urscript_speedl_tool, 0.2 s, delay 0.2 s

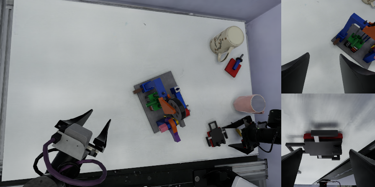R 569 654 -103, -13 99 -5, 31 -1 -95, 82. L -6 453 -10, 48 20 86, 88 -19 -44, 53. Camera 700, 23 97 12, 97 -23 0

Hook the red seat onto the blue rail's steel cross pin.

speedl(in_tool([0.002, -0.003, 0.030, 0.00, 0.00, 0.00]), a=5) # right
rq_move(0) # right
speedl(in_tool([0.000, 0.000, 0.000, 0.00, 0.00, 0.00]), a=5) # left
rq_move(88) # left
